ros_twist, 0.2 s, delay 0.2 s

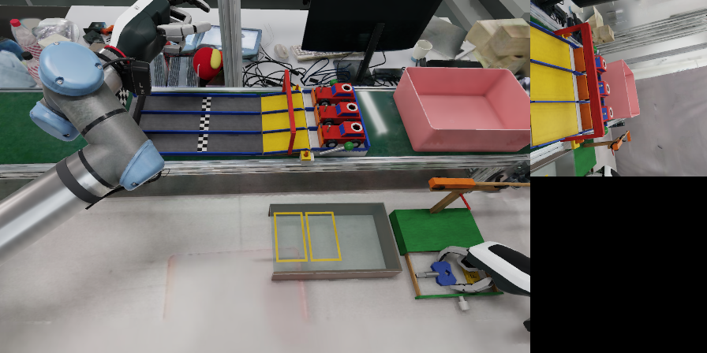R 334 -591 29, -7 64 -76, 100 6 -4, 64, tips -19 100 200, -16 177 199, -17 126 121, -38 126 106, -58 118 91. L 811 42 466, 5 -99 15, 100 5 0, 50, tips 6 103 197, 3 167 198, 8 123 121, 30 123 107, 51 116 93. Camera 183 -26 823, 52 -8 -85, -7 -100 5

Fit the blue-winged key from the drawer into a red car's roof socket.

right_twist: {linear: {x: 0.000, y: 0.000, z: -0.006}, angular: {x: 0.00, y: 0.00, z: 0.00}}
right_gripper: {position: 0.028}
right_thumb: {thumb_x: 0.000, thumb_y: 0.000, thumb_z: 0.000}
right_index: {index_x: 0.000, index_y: 0.000, index_z: 0.000}
right_middle: {middle_x: 0.000, middle_y: 0.000, middle_z: 0.000}
right_ring: {ring_x: 0.000, ring_y: 0.000, ring_z: 0.000}
right_little: {little_x: 0.000, little_y: 0.000, little_z: 0.000}
left_twist: {linear: {x: 0.000, y: 0.000, z: 0.000}, angular: {x: 0.00, y: 0.00, z: 0.00}}
left_gripper: {position: 0.058}
left_thumb: {thumb_x: 0.000, thumb_y: 0.000, thumb_z: 0.000}
left_index: {index_x: 0.000, index_y: 0.000, index_z: 0.000}
left_middle: {middle_x: 0.000, middle_y: 0.000, middle_z: 0.000}
left_ring: {ring_x: 0.000, ring_y: 0.000, ring_z: 0.000}
left_little: {little_x: 0.000, little_y: 0.000, little_z: 0.000}
